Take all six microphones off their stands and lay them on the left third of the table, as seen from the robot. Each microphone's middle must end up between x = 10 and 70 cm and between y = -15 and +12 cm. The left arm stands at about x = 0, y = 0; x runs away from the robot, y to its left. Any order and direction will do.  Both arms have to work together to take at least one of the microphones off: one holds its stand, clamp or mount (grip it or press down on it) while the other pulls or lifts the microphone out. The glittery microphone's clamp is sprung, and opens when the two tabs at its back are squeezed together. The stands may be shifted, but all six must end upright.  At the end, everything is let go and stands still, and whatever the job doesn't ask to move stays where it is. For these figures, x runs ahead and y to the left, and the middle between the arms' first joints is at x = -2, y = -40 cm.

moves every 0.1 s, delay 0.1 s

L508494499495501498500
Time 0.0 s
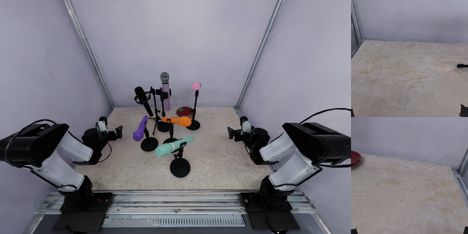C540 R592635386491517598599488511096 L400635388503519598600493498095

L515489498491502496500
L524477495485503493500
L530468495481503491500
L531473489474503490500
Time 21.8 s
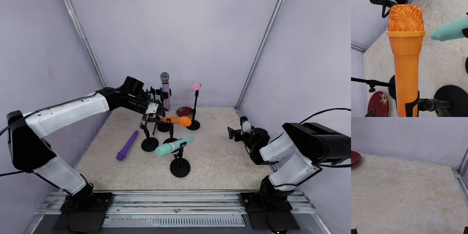C540 R592635386491517598599488511095 L487594361584553510470561426053

L513506502501499500539
L518509503501499500524
L520511507501497500500
L518511511502496500500
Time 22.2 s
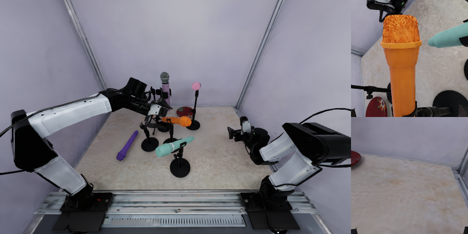C540 R592635386491517598599488511095 L492596358584554506468560427091

L517509512503495499500
L516509512503495499500
L516510512503495499500
L515512512503495500500
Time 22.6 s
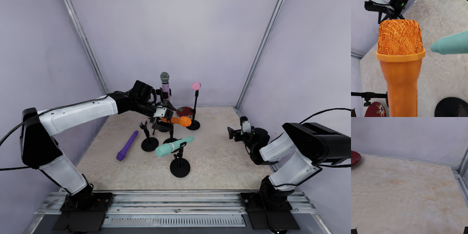C540 R592635386491517598599488511095 L497598359585553507468561427091

L513513512502495501500
L511511512502495501500
L507508511502495500500
L506505511502495500500
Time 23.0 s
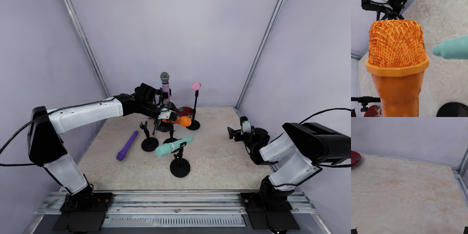C540 R592635386491517598599488511095 L501602360584553507468560427091

L506503510503495500500
L508506510502495500500
L509507510502495500500
L507505510502495500500
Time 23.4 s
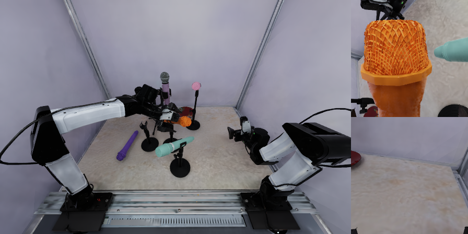C540 R592635386491517598599488511095 L503603360584553507468560427091

L504502511503495500500
L501500510503496500500
L501499510503496499500
L501499510503496499500
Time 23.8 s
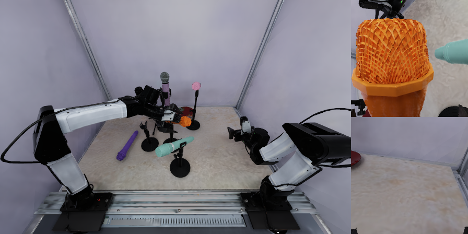C540 R592635386491517598599488511095 L503603360584554507468560427091

L501499510503496499500
L500500508502496500500
L499502506501497500500
L499503504
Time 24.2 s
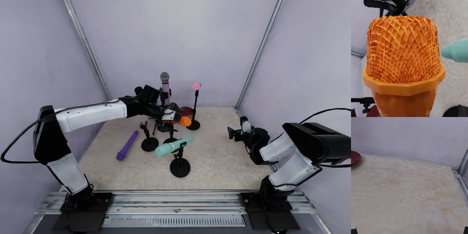C540 R592635386491517598599488511095 L504603362584552511471562427091

L499503502
L499504500
L499504499
L499504499
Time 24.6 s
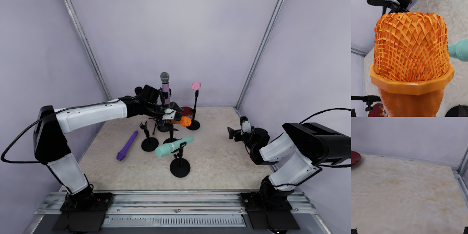C540 R592635386491517598599488511095 L504602362584552512472563427091

L498504499
L499504499
L499504498
L499503498
L499502499
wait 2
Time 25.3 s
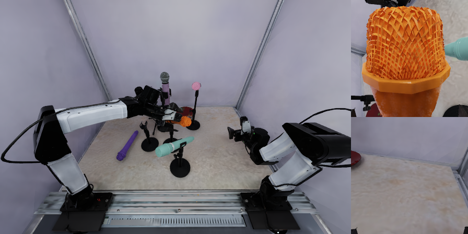C540 R592635386491517598599488511095 L504603362584553512471562427091

hold
L500500499500501500460
L500500499500501500460
L500500499500501500460
L500500498500501500460
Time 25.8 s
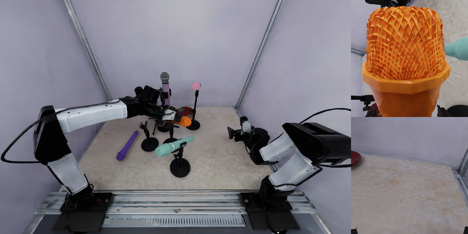C540 R592635386491517598599488511095 L504603362584553512471562427046

L500500498500501500460
L500500499500501500468
L500500499500501500468
L500500499500501500468
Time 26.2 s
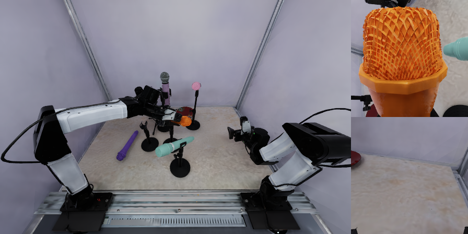C540 R592635386491517598599488511095 L504603362584553512471562427033

L504496495
L507493492
L512487487
L517481482
L525473473
L530468469
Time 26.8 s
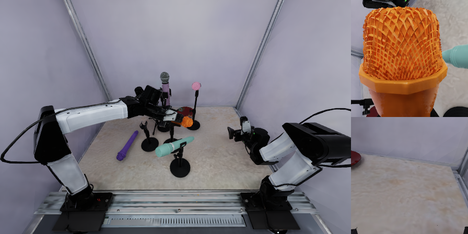C540 R592635386491517598599488511095 L507601358584553510469562428033

L532466468500497500490
L532466469500496500490
L532465470499495500490
L531465471499494500490
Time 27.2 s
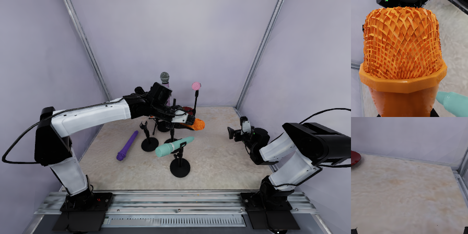C540 R592635386491517598599488511095 L518593345584554507466562429033

L531465473500494499490
L529465474500493499490
L518473486501493499490
L507480498501492499490
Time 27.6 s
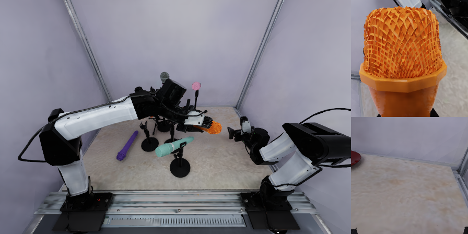C540 R592635386491517598599488511095 L529585334584554506465562429033

L499488507501493499490
L497488510501493498490
L499485510501494497490
L500485510502494496490
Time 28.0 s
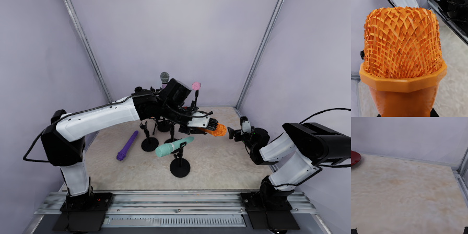C540 R592635386491517598599488511095 L529586333582556507465560428033

L500485508502495496490
L500488506502497497490
L500489504501498497490
L501490502501500497490
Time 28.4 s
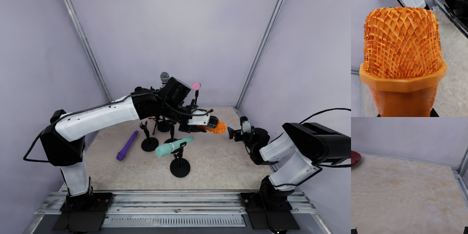C540 R592635386491517598599488511095 L528583334583555511469561427033

L501494501
L501497500
L501498499
L501498499
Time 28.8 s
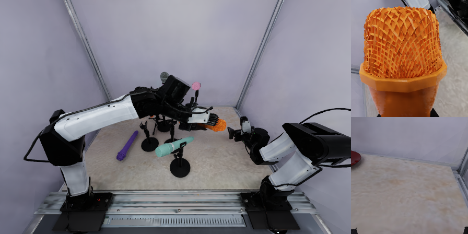C540 R592635386491517598599488511095 L529582335583554512470562427033

L501498499
hold
hold
hold
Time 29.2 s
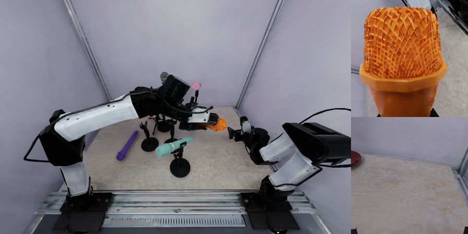C540 R592635386491517598599488511095 L529582335584554512471562427033

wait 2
L489493492498496502490
L477485485496492503490
L462487488493488505490
L449488493491485507490
L442492498491484507490
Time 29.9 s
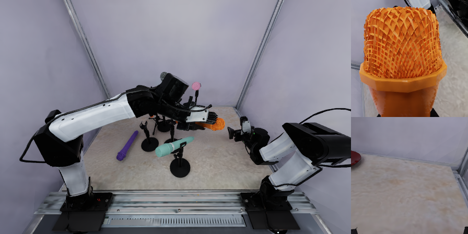C540 R592635386491517598599488511095 L523578334582555515475559423033

L441510505489483510490
L444528511488484513490
L446537517488484515490
L458534514490487513490
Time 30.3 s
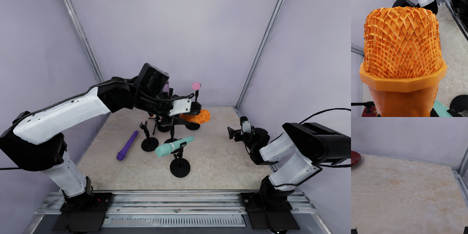C540 R592635386491517598599488511095 L508576336578559520483552416033

L458533511491488512490
L457531508491488511490
L451534510490487512490
L458528507491489510490
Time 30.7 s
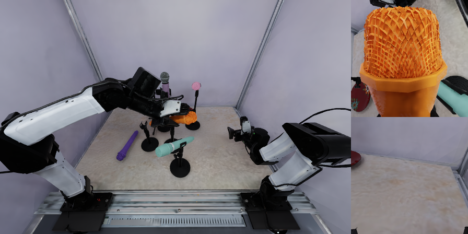C540 R592635386491517598599488511095 L498582340571567523488544411033

L459531505491490510490
L459536502490490510490
L455542501488490511490
L462536499490491510490
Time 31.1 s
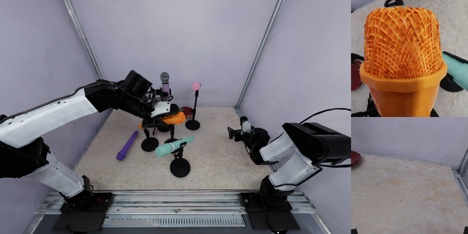C540 R592635386491517598599488511095 L487589344564572526495538408033

L464535496489492510490
L464538493489492510490
L458545493487491511490
L463540493489492510490
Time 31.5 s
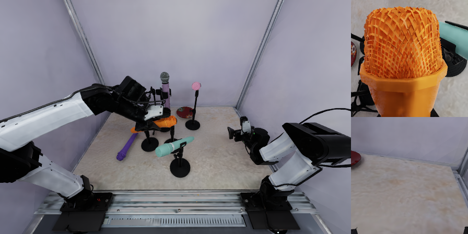C540 R592635386491517598599488511095 L478596345558577526500532405033

L465540490489492509490
L467541487489493509490
L462548486487492510490
L469539489489493509490
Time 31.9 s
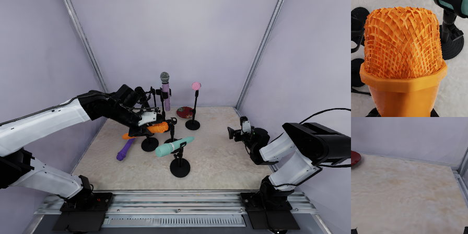C540 R592635386491517598599488511095 L468605345551583525506525403033

L470539487489493509490
L470542484489493509490
L464549482488492511490
L469541485490493509490
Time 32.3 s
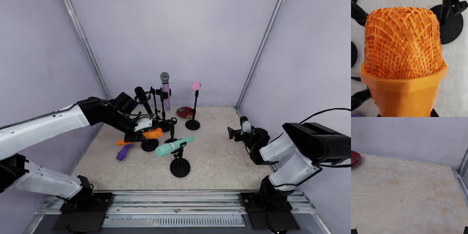C540 R592635386491517598599488511095 L461615343544587521511519402033

L471539486491493509490
L471542485490493509490
L466548483489492510490
L470541485490493510490
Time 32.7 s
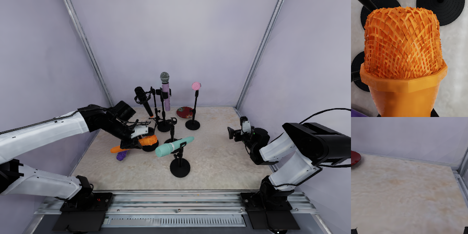C540 R592635386491517598599488511095 L454625340538591518516513402033

L471540484491493509490
L472541484491493509490
L467549481490492511490
L470542483491493510490
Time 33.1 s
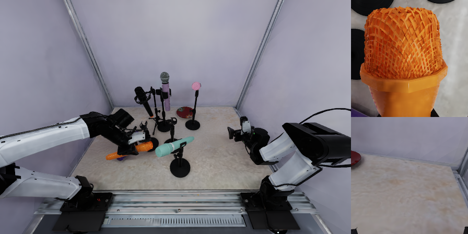C540 R592635386491517598599488511095 L448634338532594514521507402033

L471542484492493510490
L471542485493493510490
L469546484492493511490
L470542484492494511490
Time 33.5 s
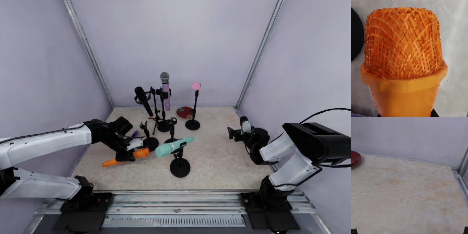C540 R592635386491517598599488511095 L442645335527596510526503403033

L477538487494495509490
L482536489495497507490
L485535489495498507490
L485533489495498507490
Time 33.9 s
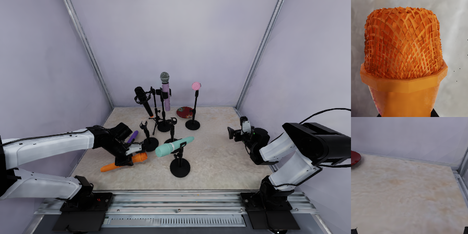C540 R592635386491517598599488511095 L439652334525596509528501404033

L487528489496498507490
L486526489496498507490
L485524488496498507490
L485524487495499507490
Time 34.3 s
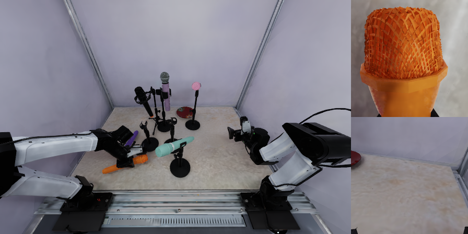C540 R592635386491517598599488511095 L440656335525596510529502404033

L484525486495499507490
L484524486495499507490
L484521485495499508490
L484518486495499508490
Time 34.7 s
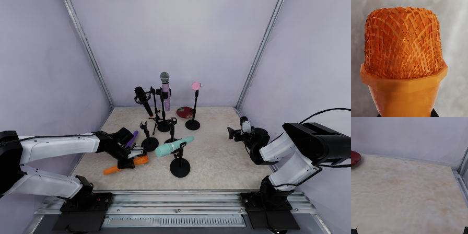C540 R592635386491517598599488511095 L440659335525596510529502404033

L484516486494499508490
L483516485494499508490
L483515484494499508490
L483514484494499507490
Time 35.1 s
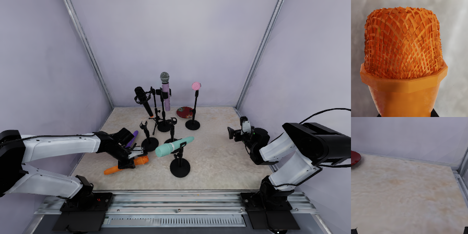C540 R592635386491517598599488511095 L440659335525596510529502404033

L485513485495499507490
L488509488495499506490
L492505493497499504490
L496502496
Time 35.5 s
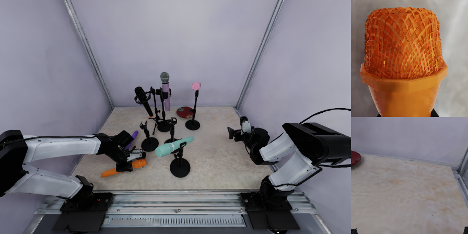C540 R592635386491517598599488511095 L436662332519598506530500404033

L499500498
hold
hold
hold
